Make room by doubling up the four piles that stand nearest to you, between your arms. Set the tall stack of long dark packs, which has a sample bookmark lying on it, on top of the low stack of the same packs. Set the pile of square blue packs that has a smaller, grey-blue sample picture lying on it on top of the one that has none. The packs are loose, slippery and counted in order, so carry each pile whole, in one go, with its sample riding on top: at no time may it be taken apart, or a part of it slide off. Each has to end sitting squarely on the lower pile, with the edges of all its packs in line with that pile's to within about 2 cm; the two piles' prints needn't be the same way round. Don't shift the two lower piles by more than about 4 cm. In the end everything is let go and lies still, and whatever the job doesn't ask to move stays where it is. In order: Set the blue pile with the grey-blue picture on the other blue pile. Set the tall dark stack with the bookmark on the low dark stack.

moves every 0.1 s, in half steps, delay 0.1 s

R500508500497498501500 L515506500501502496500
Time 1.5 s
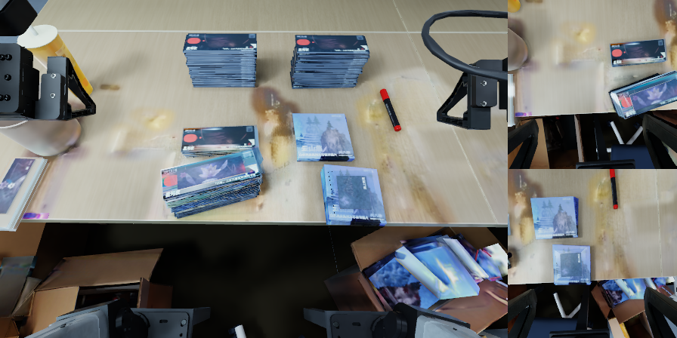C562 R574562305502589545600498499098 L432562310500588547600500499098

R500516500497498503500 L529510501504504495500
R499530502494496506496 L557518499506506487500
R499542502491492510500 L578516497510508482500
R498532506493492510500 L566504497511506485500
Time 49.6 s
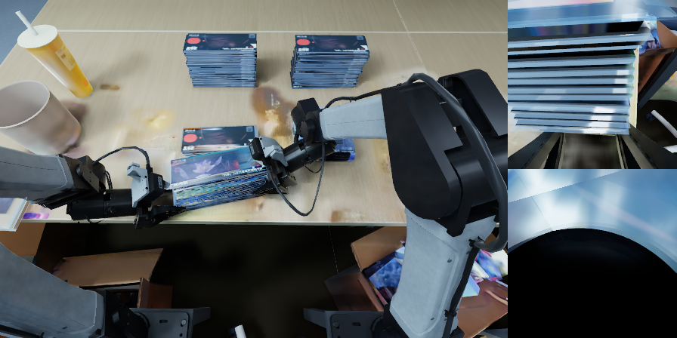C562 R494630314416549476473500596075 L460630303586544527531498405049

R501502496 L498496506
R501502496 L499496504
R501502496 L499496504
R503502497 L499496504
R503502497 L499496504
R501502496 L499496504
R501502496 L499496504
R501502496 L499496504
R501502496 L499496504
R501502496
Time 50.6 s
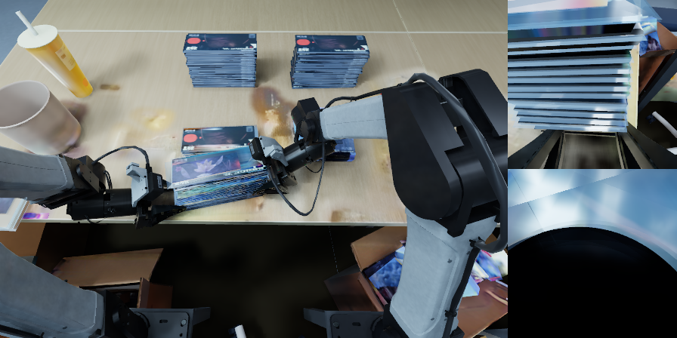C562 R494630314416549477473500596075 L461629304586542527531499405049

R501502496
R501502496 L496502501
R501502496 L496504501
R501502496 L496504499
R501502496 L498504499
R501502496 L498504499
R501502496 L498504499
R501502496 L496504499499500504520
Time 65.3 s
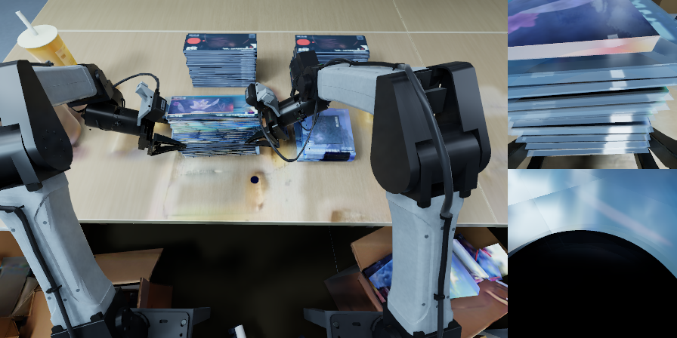C562 R491622343413549491489499599074 L460620342591541507508500400073

R495514503 L496514501496500505490
R495514503 L496516501496500505490
R496516501 L496518499496500505490
R496516499 L496516499496500505490
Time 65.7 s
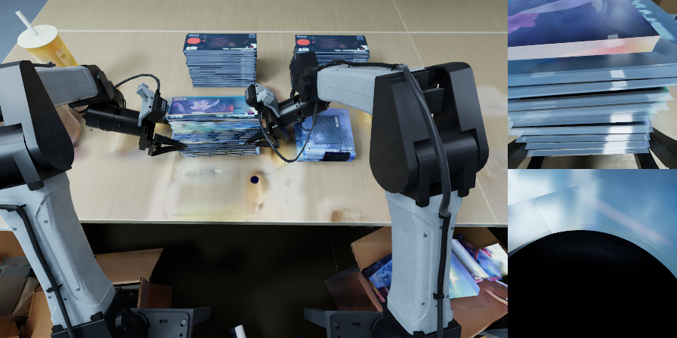C562 R491622344413549491489499599074 L460620342591541507508500400073

R496514499 L496514499496500505490
R496514499 L496514499496500505490
R496514499 L496514499496500505490
R496514499 L496514499496500505490
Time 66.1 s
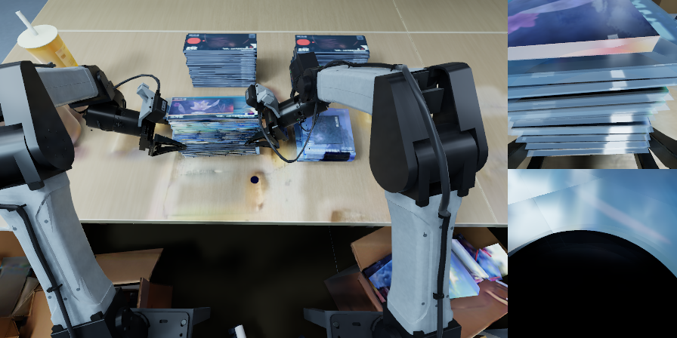C562 R491622344413549491489499599074 L460620342591541507508500400073

R496514499 L496514499496500505490
R496512499 L496514499496500505490
R496512499 L496514499496500505490
R496512499 L496512499496500505490
R498512499 L498510499496500505490
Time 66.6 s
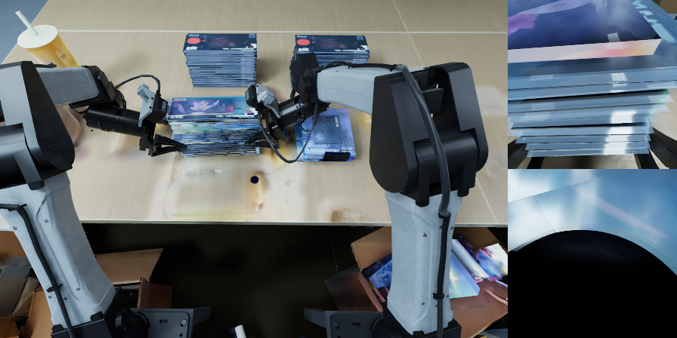C562 R491622344413548491489499599074 L460621342591541507508500400073

R498512499 L498510499
R498510499 L498510499
R498510499 L498510499
R498510499 L498508499
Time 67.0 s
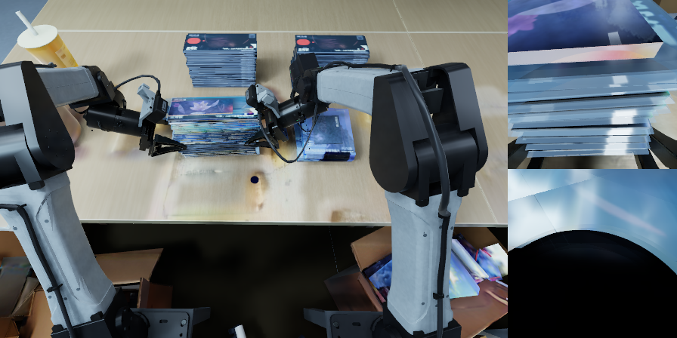C562 R491622344413548491489500599074 L460621342591542507508500400073

R498510499 L498508499
R498510499 L498508499
R500508500 L499508497
R500508500 L498506499
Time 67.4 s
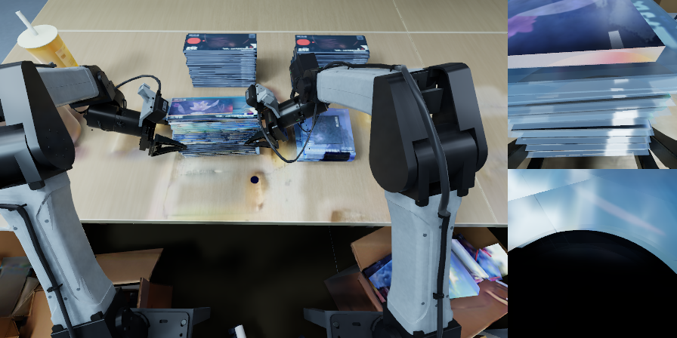C562 R491622344413548491490500599074 L460621342590542507508499400073

R500508500 L499506497
R500508500 L499506497
R500508500 L499506497
R500508500 L499506497
R500508500 L499506497
R500508500 L499506497
R500508500 L498506499
R500504500 L499502497
R500500500 L499500497
R500500500501500496525 L499500497499500502526
R500502500501500496525 L499500497499500502526
R500502500502500494521 L499498496501502503520
R519504512502504494500 L502496488502506501500
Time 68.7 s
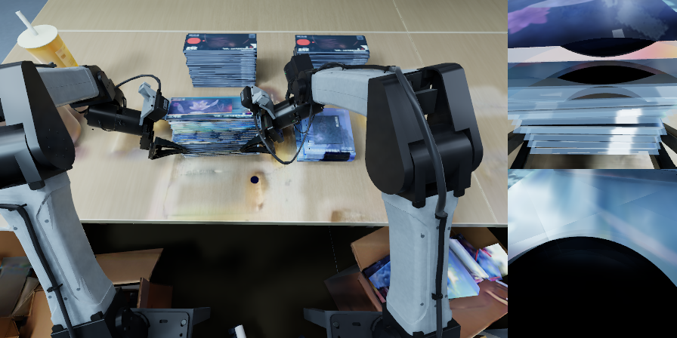C562 R486622341413547487486501599097 L460622344590543509511499401098

R533506521502508492500 L503494482502508501500
R531506520504506493500 L503494482500508500500
R532502518504506493500 L497492482500508500500
R527498513504504493500 L491490487
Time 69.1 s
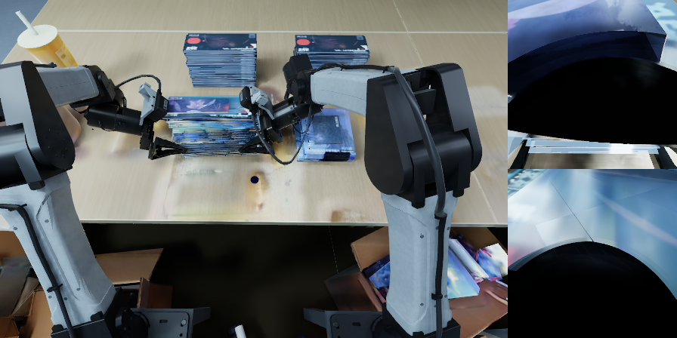C562 R489622342413548489488501599097 L460622343590543508509498400098

R525492506504500495500 L481488492502502501500
R527486502 L472488496
R535476502 L462486495501496503500
R542474500 L458482495501494503500
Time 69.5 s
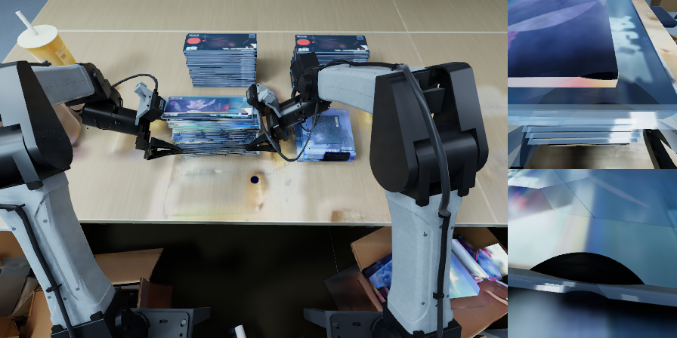C562 R493622343413549490489501599097 L457620342590544508509499400098

R547468498 L458478495501492504500
R544464495 L459472496501492504500
R533462494 L469470499503494505500
R531456495 L471460499503494509500
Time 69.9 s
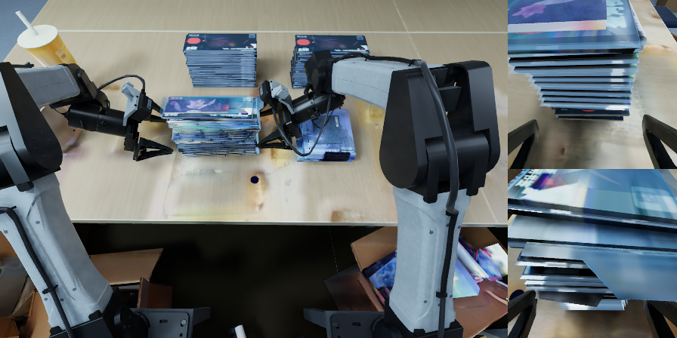C562 R500620344414549490490502599097 L451620342589545511514497401098

R531450495 L469452499503494511500
R530450497 L473448500505494512500
R527454494 L475444501507492513500
R515462492 L483450501505494510500
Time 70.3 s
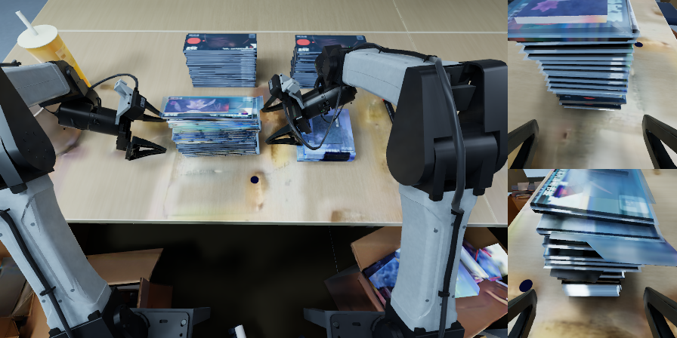C562 R505616345414550491490501599097 L447618342587549513516496401098

R505468491 L489460501505496506500
R500472492 L494472500505498504500
R500474494 L494474500
R499474496 L494474500
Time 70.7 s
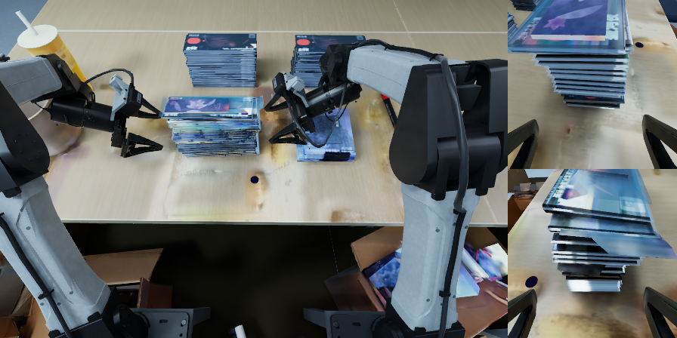C562 R506615344414550490489502599097 L447616342586550513517497402098

R499472496 L494474500
R499474497 L496474501
R500474500 L498478499
R499480502 L500486500
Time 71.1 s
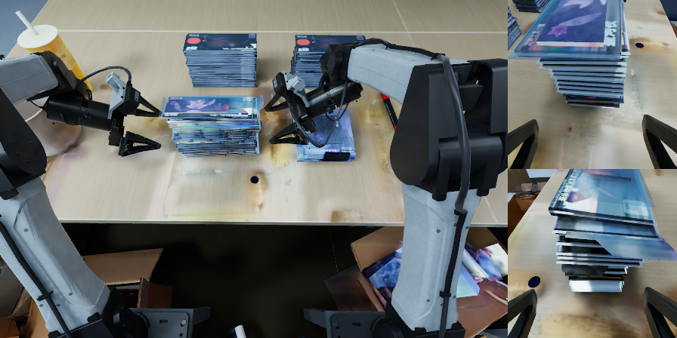C562 R506614343414550489488501599097 L446613342585551515518499402098

R499488502
L501504498
R500504500 L500506500
R500504500 L500506500
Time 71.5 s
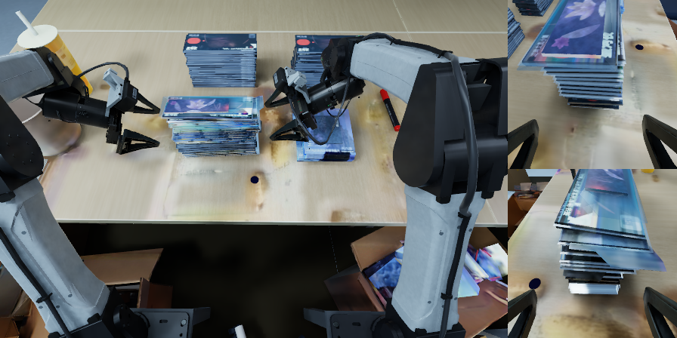C562 R506612344414550490488499599097 L446612342585551515518500402098

L500506500
R498504499 L500504500
L500504500
L500504500
L500504500
L500504500
L500504500
L501490504497504503500
L500476506498508508500
L507462513496512513500
L515462511493514517500
L532476506491514516500
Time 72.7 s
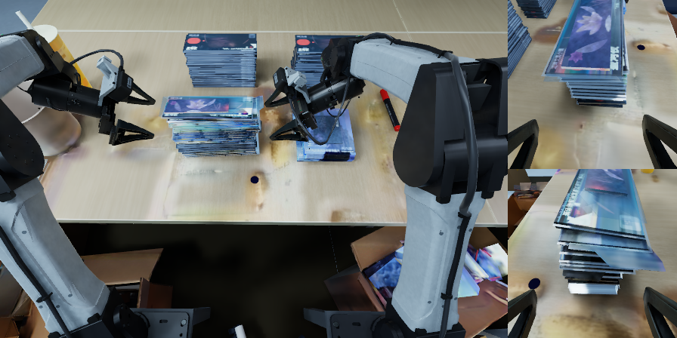C562 R506612344414550490488499599097 L444605345582556515516504401098

L546490502488514513500
L551504497487512509500
L549508503490510505500
L545512503493506502500
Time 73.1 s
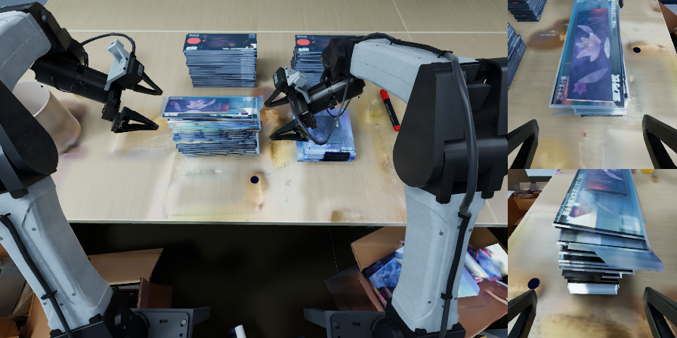C562 R506612344414550490488499599097 L451602345579560508509502400098

L541512504495504503500
L533514502
L527514502
L520510496
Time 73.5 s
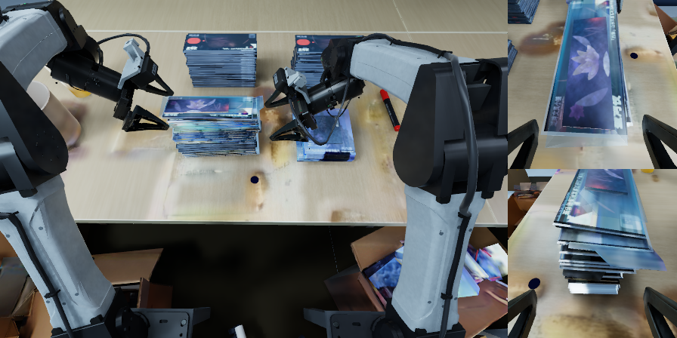C562 R506612344414550490488499599097 L456604345580560505507498400098

L514502494
L512496489
L510488488508502502500
L508482494510504503500
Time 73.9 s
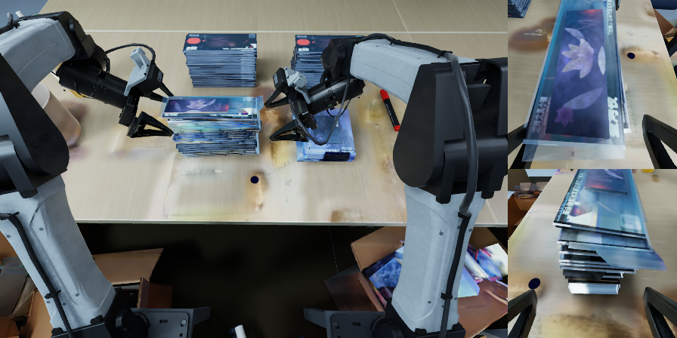C562 R506612344414550490488499599097 L457606343580560503508495400098

L509484492510504503500
L508486488510504503500
L507488490508502502500
L507486492510502503500
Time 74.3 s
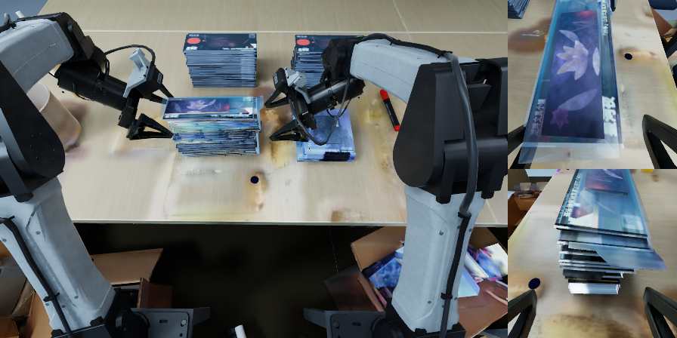C562 R506612344414550490488499599097 L458606341580560503508495400098

L507486492510502503500
L507488492510504503500
L506488495508504502500
L506488500508504502500
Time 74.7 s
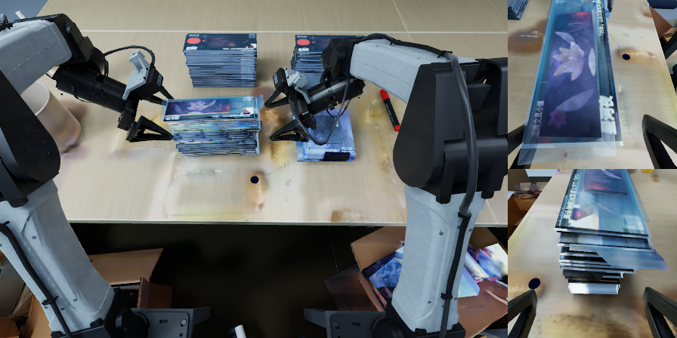C562 R506612344414550490488499599097 L458605340580560504508496400098

L506490500508504502500
L507490498508504502500
L506490500508504502500
L504490499508502502500
L504490499506502502500
L504496499
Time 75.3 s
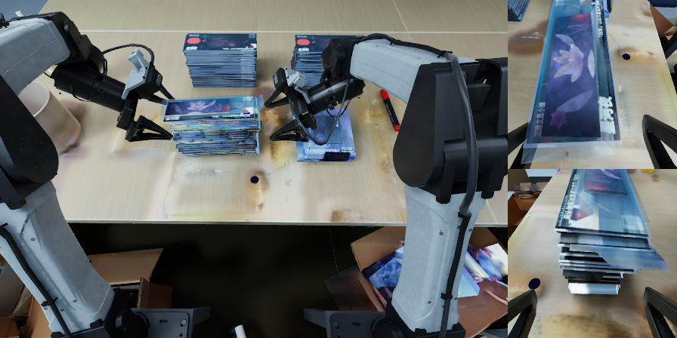C562 R506612344414550490488499599097 L458604340579561505508498400098

hold
L502504501
L499504502
hold
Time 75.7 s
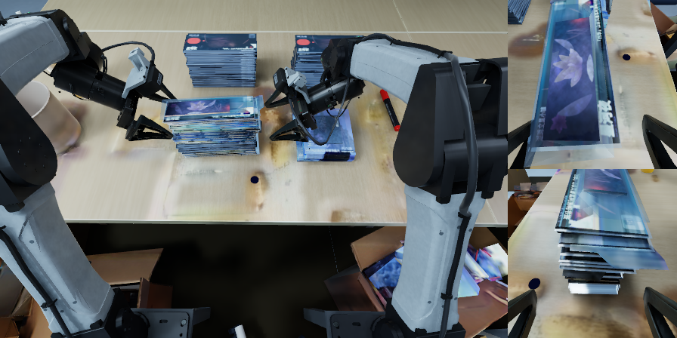C562 R506612344414550490488499599097 L458603340579561505507499400098

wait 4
L498502506
L496502511
L493502517
L488502519
L477508512494498498500
L470512503492496498500
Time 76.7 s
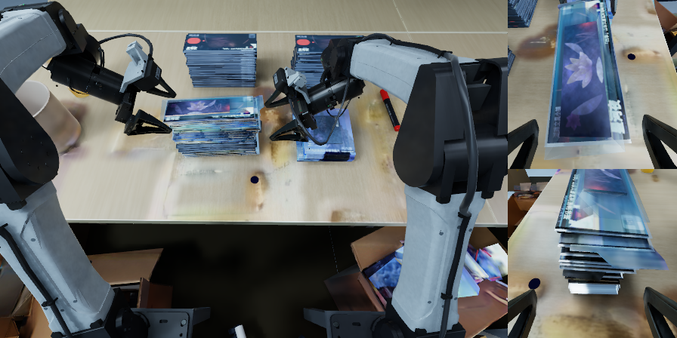C562 R506612344414550490488499599097 L458601343578562507506503400098

L463510497490494497500
L459508496492492498500
L463508497492492498500
L472510496492492498500
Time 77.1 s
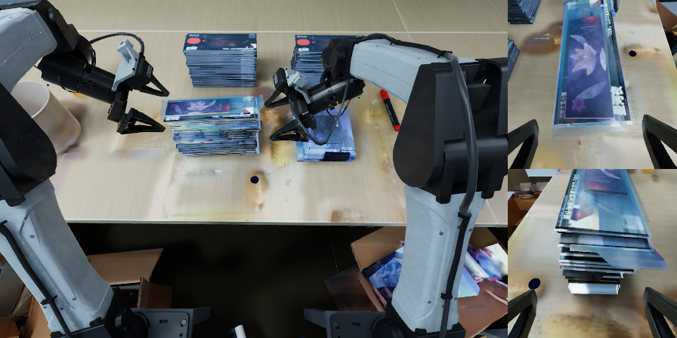C562 R506612344414550490488499599097 L453601343578561509509502400098

L478508497492494498500
L478508497492494498500
L476506497494494498500
L475506499494494498500
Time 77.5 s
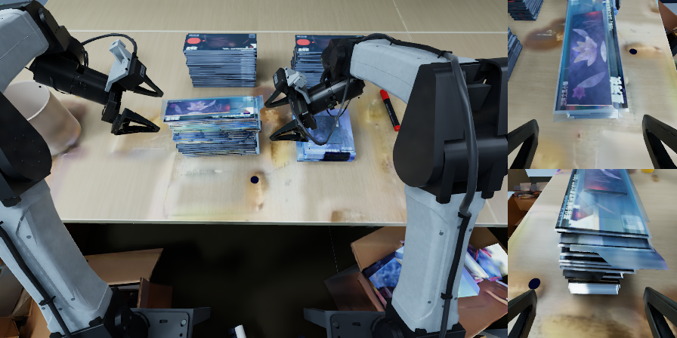C562 R506612344414550490488499599097 L450601343578561510511502401098

L482508499494496498500
L486508498494498498500
L490508499494498498500
L492510500494498498500
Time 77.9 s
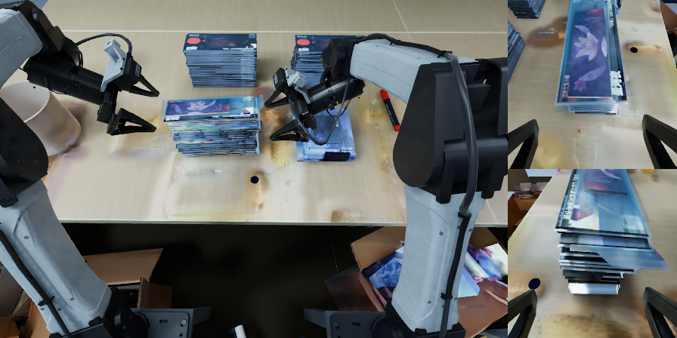C562 R506612344414550490488499599097 L449600343578561511512502401098

L492510500494498498500
L492510500494498498500
L492510500494498498500
L494508498
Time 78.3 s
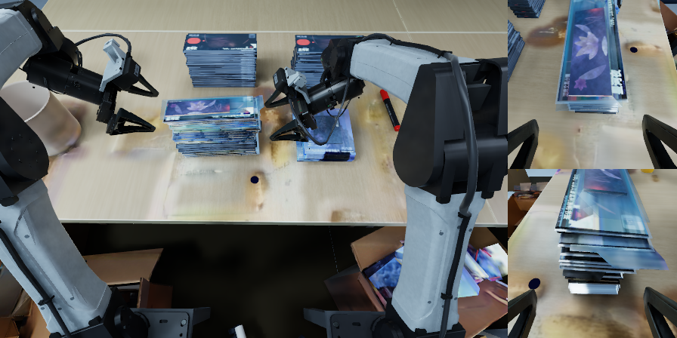C562 R506612344414550490488499599097 L448601343578561511513501401098

L498504499
hold
hold
hold
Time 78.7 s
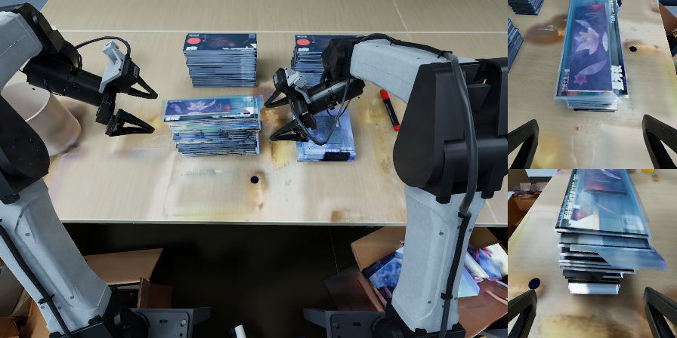C562 R506612344414550490488499599097 L448602343578561510513499401098

hold
hold
hold
hold
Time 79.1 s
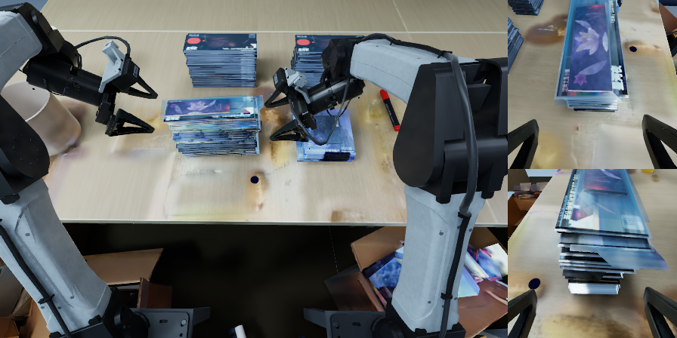C562 R506612344414550490488499599097 L448602343578561510513499401098

hold
hold
hold
hold
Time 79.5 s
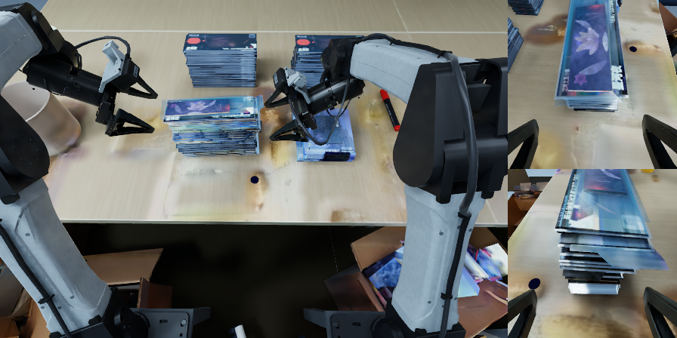C562 R506612344414550490488499599097 L448602343578561510513499401098

hold
hold
hold
hold
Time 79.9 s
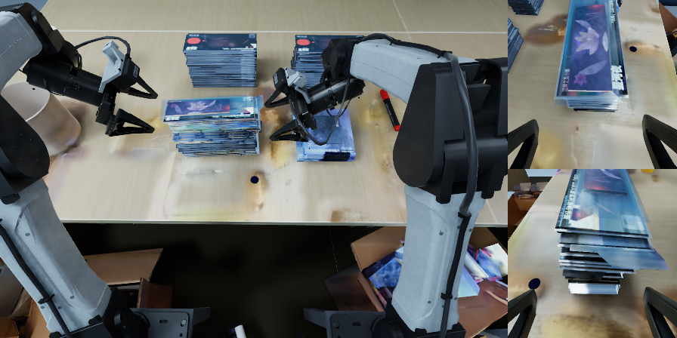C562 R506612344414550490488499599097 L448602343578561510513499401098

done
